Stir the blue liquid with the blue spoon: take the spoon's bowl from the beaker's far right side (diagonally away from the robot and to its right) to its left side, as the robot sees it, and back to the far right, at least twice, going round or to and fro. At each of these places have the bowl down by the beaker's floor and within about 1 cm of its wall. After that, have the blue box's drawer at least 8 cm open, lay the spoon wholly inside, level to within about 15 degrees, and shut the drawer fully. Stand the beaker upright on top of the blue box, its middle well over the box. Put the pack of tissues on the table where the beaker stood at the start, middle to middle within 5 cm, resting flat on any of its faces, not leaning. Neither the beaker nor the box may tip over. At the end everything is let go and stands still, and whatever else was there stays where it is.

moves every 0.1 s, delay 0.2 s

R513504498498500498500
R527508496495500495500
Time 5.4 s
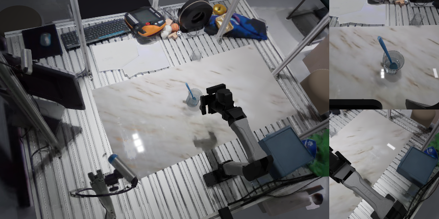C563 R597797401474569568593499537074

R549515492491500491500
R561518490489499488500
R568519490489497486500
R569520491488495485500
R571522491487494485500
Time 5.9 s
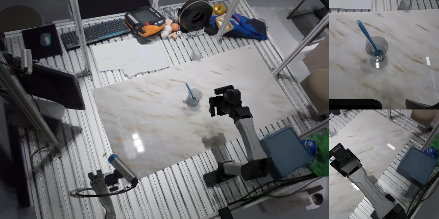C563 R615802399484578561595495531074

R571526492486493485500
R572528491484493485500
R573528491484492485500
R574527491484493485500
R576527489483493484500
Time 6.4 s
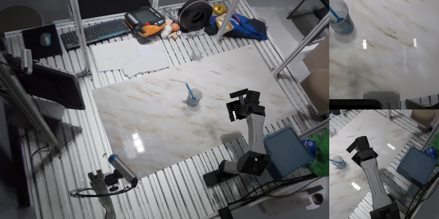C563 R649810393501589545593483532074

R577527488482494483500
R579526487482495483500
R580525488482495483500
R579524487482496483500
R566522487483496486500
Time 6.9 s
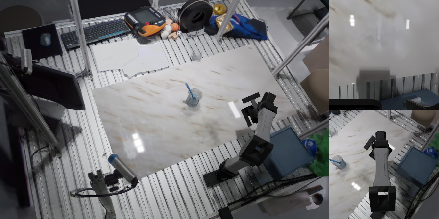C563 R676819390516594529589474537074

R554519488485496489500
R532513491489496493500
R517509495492497496500
R507507497494498498500
R505508498496499500500
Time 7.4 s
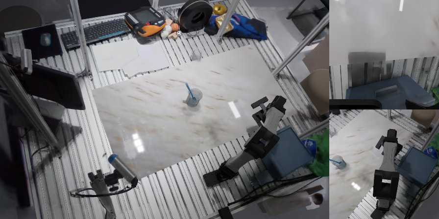C563 R698825386530594516583466544074

R503509498496499500500
R503509498496499501500
R502508498497500501500
R501505498
R501502498
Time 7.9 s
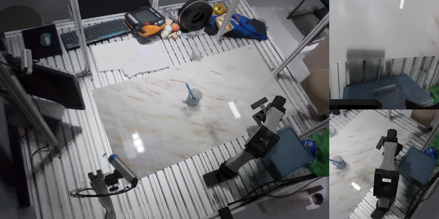C563 R699826386530594514583467546074

hold
hold
hold
hold
hold
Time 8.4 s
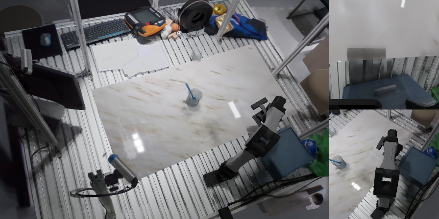C563 R699826386530594513583467545074

R506510499498500500500
R513519497496501501500
R517528495494501502500
R518530493494501502500
R515524495496501501500
R511520495496501502500
R508517495497502502500
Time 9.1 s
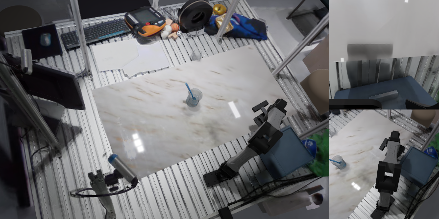C563 R706836384529595508584471545074

R507515497
R506511499499501500500
R503510499498501501500
R500508499
R500504499
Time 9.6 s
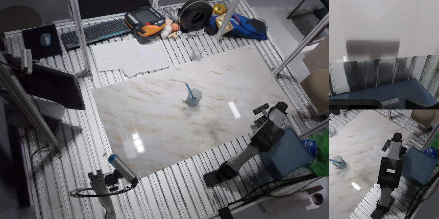C563 R708842383527596504586474544074

R501500500
hold
hold
hold
R500499501501500500473
R500500500500500500473
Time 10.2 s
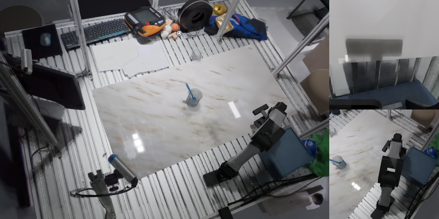C563 R708843382526596503586475544074

R501499500500500500486
R501499500500500499491
R501499500500500499491
R501499500500500499491
R496499509
R491499518
R487499526
R481499534
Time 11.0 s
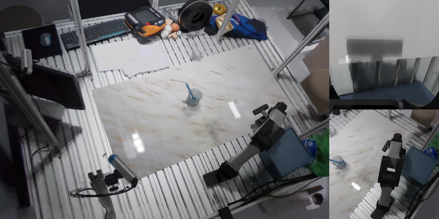C563 R708843383526596503587475543056

R478499537
R478499536
R478499535
R478499535
R478499535
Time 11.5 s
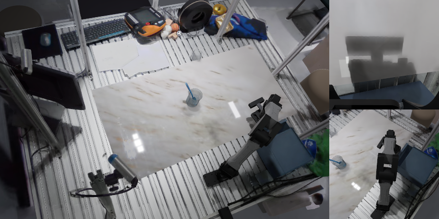C563 R703843394527596502587475543056

R477499535
R478499534
R478499533
R480499529
R481499525
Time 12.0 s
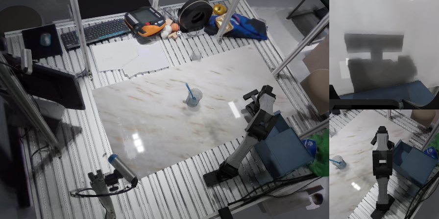C563 R696843409527596502586475544056

R486499516
R490499509
R492499505500500500519
R493499505500500500519
R493500504500500500514
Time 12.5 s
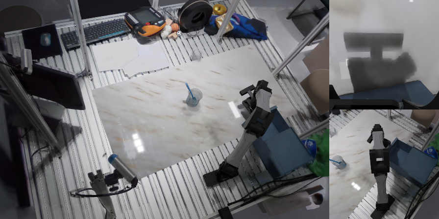C563 R693843414527596502586475544060

R491503503
R491504501
R494504500
R497503499
R493490504503499500500
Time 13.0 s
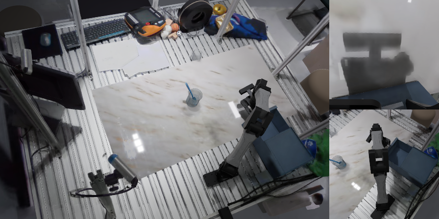C563 R692842415528596503586474544075

R488475510507497498500
R468465519512491503500
R451455527517486509500
R434454530520482518492
R422463529520479525492
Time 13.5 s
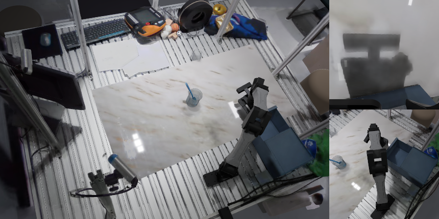C563 R686840419526596507584473547075

R416472525518476529494
R411478521516474532500
R408476515515473533493
R407471512516473533500
R407465505517472533493
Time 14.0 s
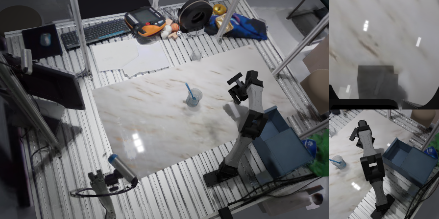C563 R654830431488594531576488564060

R407461500517472533500
R410459494516472533493
R412458490516473533500
R426462487514476529500
R439465485511480524500
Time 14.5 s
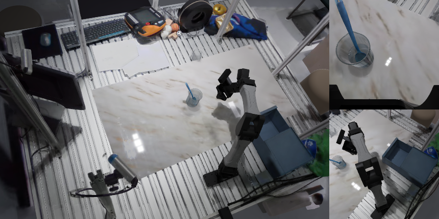C563 R624822434447577535557501582048

R463472488509487516500
R480478490507492510500
R491483492506495505500
R496485493505497503500
R497486493505498502500
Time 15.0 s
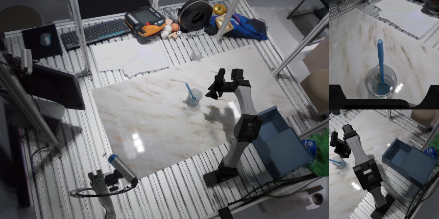C563 R606816433425559529540506591047

R498486494505498501500
R499488496505498501500
R499492498503499500500
R500498498
R501502499
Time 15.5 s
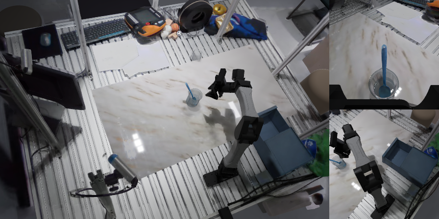C563 R605812431423557530538503592047

R501503500
hold
hold
R488506506501500501500
R476512511501500503500
R459520512499500505500
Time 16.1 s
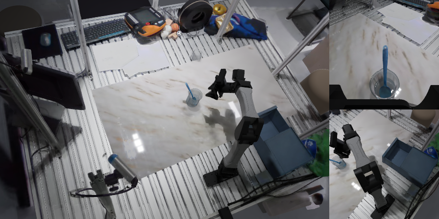C563 R605812432423556531538501592047

R448526512496501507500
R449530511493502507500
R455536510490503506500
R467539509488504505500
R475539507488505503500
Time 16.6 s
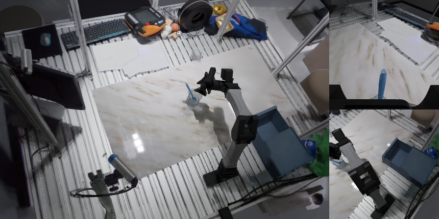C563 R587814440418546535535491593047

R483534505489504502500
R487528503490504501500
R492525502491503500500
R496523501492503499500
R498522501493502499500
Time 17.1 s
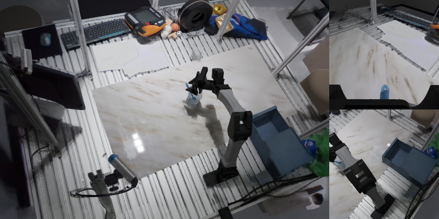C563 R578819443417543534536496593047

R499521501494502499500
R499521501494502499500
R499521501494502499500
R499519500495501499500
R499511500497501499500
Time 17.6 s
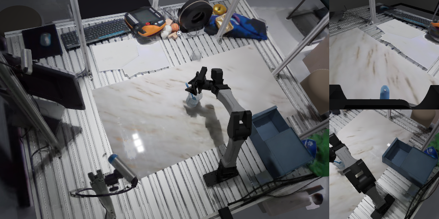C563 R578822443417545534538500593047

R499504500
hold
hold
hold
hold
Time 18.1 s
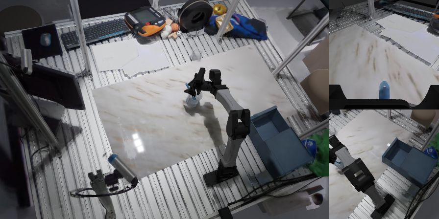C563 R577825443418546533539502592047

R500499500500499500460
R500499500500499500460
R500499500500499500468
R500499500500500500488
R500499501500500500488
R500499500500500500488
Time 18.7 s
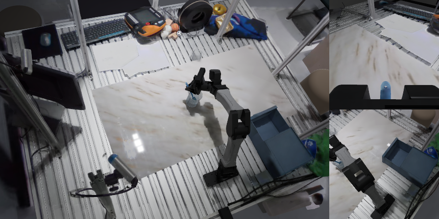C563 R577825443418546533539502592013

R500483500501500500490
R501468500502500501490
R502458500508502504490
R504450502514504508490
R507447497516506511490
R510451489513507512490
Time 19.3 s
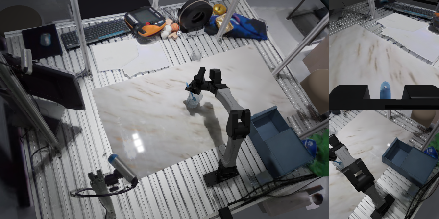C563 R577823443418546534539502592013

R513465485510507513490
R517478483508508514490
R519488482507508515490
R519492480506508515490
R517494479505507514490
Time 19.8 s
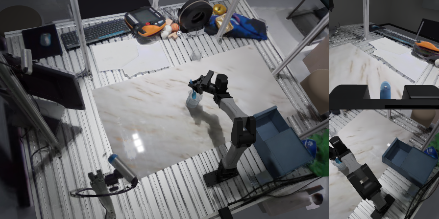C563 R580811441416521551548486586012

R516493480505507514490
R516491482505506513490
R516492484504507512490
R515492487504506511490
R514494489503506510490
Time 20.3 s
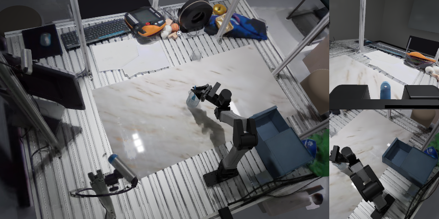C563 R584812434418501558557484581012

R510500495502504506490
R507508499500502502490
R504513502503500499490
R502513503506499497490
R500512502508498495490
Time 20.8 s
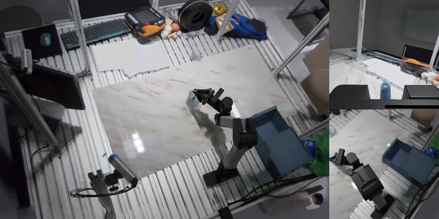C563 R585812433420492559560483578012

R499509501509497494490
R499502501511497495490
R499499501510497496490
R500497501508498497490
R500495501506498497490
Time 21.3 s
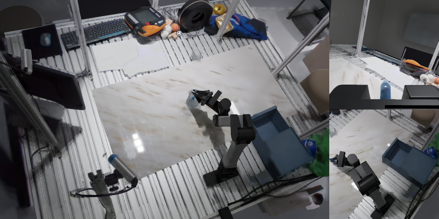C563 R585817434418490557557473578012

R500495501505498498490
R501494501504499499490
R501494501504499499490
R501494502503499499490
R501494502503499500490
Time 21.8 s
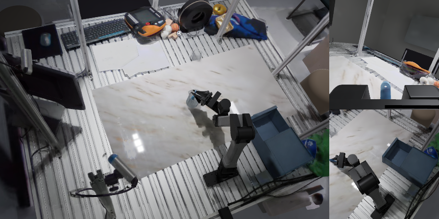C563 R585817433418491556556470578012

R501494502503500500490
R501494502
R501494502
R501494502
R501495502
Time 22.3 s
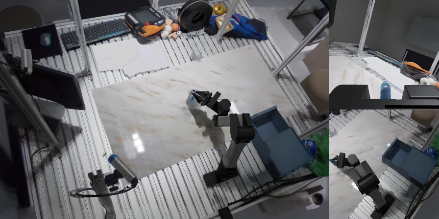C563 R584817433417490555555469578012

R501496501
R500497501
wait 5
R506493506495506508490
R511488511489511516490
R519490518477518527490
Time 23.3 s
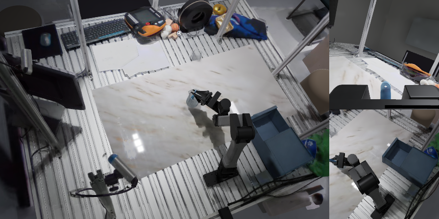C563 R584816433417489554555468577012

R525495523468523536490
R529503524464525539490
R531510523464525538490
R525511517472520530490
R520507511481515522490
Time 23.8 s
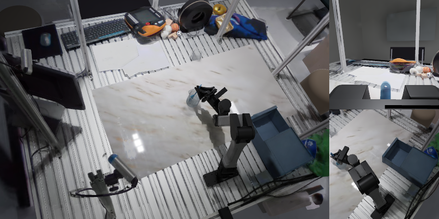C563 R591815441439486578577515562012

R506497501497504507490
R494490493509494494490
R481490483522483478490
R471496475530476465490
R468508470532472459490
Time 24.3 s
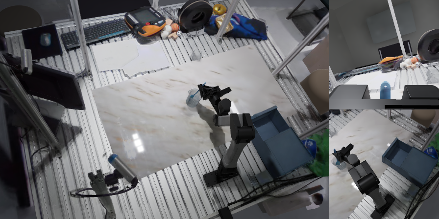C563 R594812443445482582579522557012

R469518468533470457490
R477518474526475466490
R483514479520481476490
R495499493507494495490
R505489505494505510490
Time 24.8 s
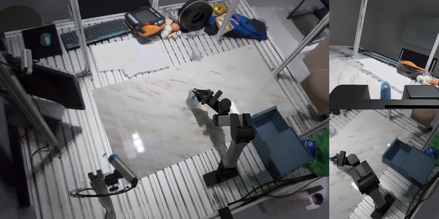C563 R585816434417490555555468577012

R516488516479517526490
R525491524466525539490
R530502525461527543490
R532511524459527543490
R525514517467521534490
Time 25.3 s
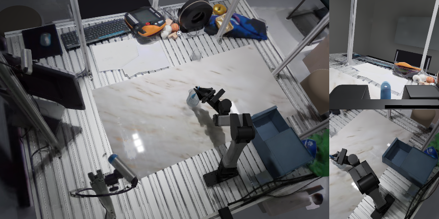C563 R590812439432482571573497569012

R519511511477516525490
R506498501495505509490
R495491493507495496490
R483490484519485481490
R475494477527479470490
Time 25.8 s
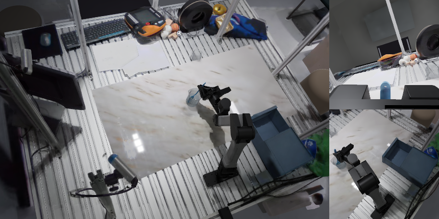C563 R595814444450485585580530552012

R472504473529475464490
R472514472528474462490
R478516476522479470490
R484513481516483478490
R490509487509489487490
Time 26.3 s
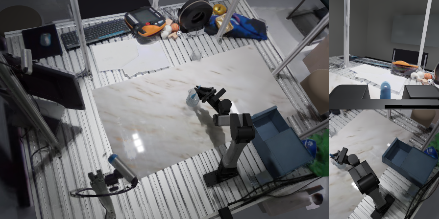C563 R587814437424485563565480574012

R494506491505493493490
R496503494503496497490
R498502496501498498490
R498503497
R499503497
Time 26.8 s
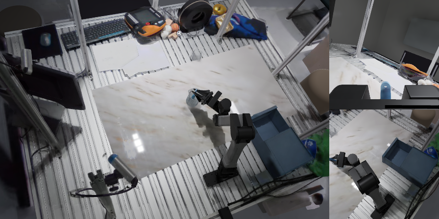C563 R585815434418488556556468577012

R499503497
R499503498
R499502498
R499502498
R499501498
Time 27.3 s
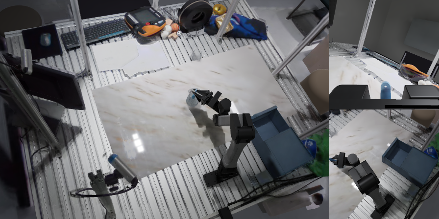C563 R585815434417489555555467577012

hold
R499501498
R499501498
R499501498
hold
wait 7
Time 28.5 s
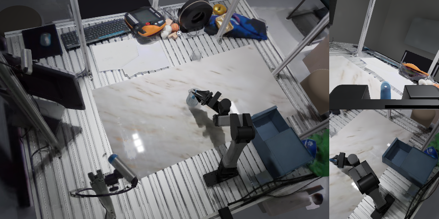C563 R585816434417490555555468577012

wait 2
R503494504496503504490
R505490508492506507490
R509481515486512513490
R512473521482516517490
R511457526483517516490
R509442529487517514490
R505423529496514508490
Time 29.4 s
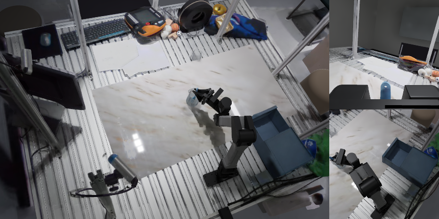C563 R587814436425496566566494575012

R501413526501512504490
R501409524501512499490
R502408522500514497490
R528425513496520495490
R554443504492525494490
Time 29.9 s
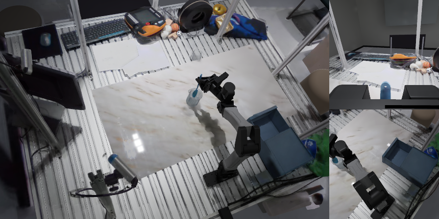C563 R586789443435507576576508564012

R578472495488528494490
R593488493487529495490
R598501490485528496490
R596504487484526496490
R592503486485524496490
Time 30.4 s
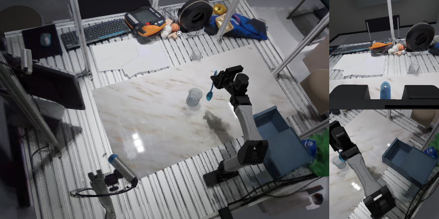C563 R612784436462535586593517534012

R592501485486522495490
R591503485487521494490
R592510487485520494490
R593521487482519494490
R594528486481519495490
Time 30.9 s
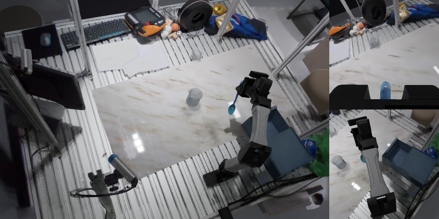C563 R647789424490559580598520497012

R595528485482518494490
R595527483482517494490
R596528482482517494490
R597530480481517494490
R588537480483515494490
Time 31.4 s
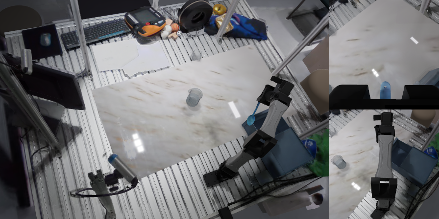C563 R681800414509580559593514467012

R580543479484513494490
R556549482488508495490
R538552485492505496490
R521553485495502498490
R510556481494501501490
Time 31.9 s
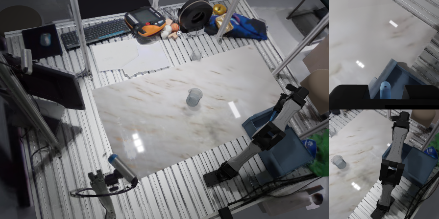C563 R705814408521588544587504451012

R509549479496500500490
R510540479
R509532479
R509525482
R509517486
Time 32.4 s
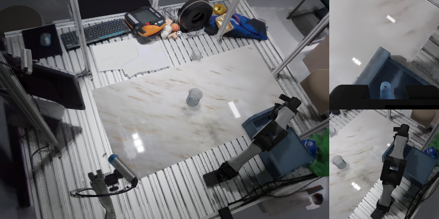C563 R707837401520590539587502451012

R508514488
R507507491
R507501494
R507497497502500499515
R508496498502500498515
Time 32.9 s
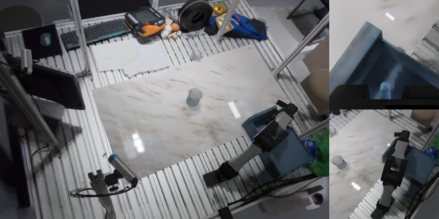C563 R707844398520590538587501451012

R508497497502500498515
R508498497
R505499497
R503500498
hold
